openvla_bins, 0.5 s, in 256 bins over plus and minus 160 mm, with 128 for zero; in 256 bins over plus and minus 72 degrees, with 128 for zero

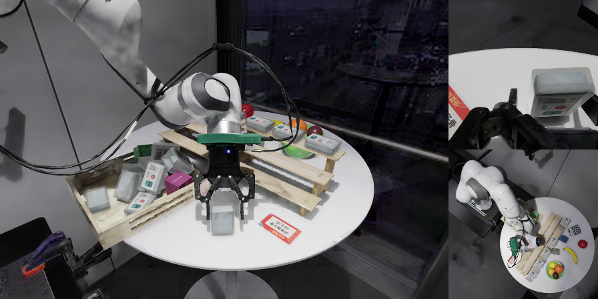R 2 154 567, 1 96 -28, -100 1 0, 67. Camera 453, -1 -87 -49

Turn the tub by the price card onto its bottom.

128 128 128 128 128 128 38
